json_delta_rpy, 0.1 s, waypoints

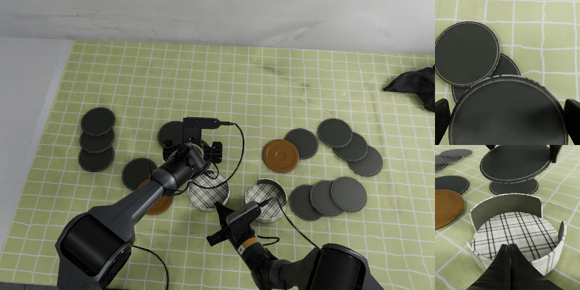R 255 44 45, 77 54 -34, 57 -82 -2, 0. L 401 119 87, 52 3 -85, 2 -100 -3, 96. Camera 17 44 931, 43 1 -90, 5 -100 1

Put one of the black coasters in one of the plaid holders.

{"right": {"position": {"x": -9.6, "y": -8.5, "z": -26.0}, "rotation": {"roll": -4.1, "pitch": 3.5, "yaw": 0.8}}, "left": {"position": {"x": -28.7, "y": -28.0, "z": 9.1}, "rotation": {"roll": -0.7, "pitch": -1.9, "yaw": -0.4}, "grip": 0.92}}
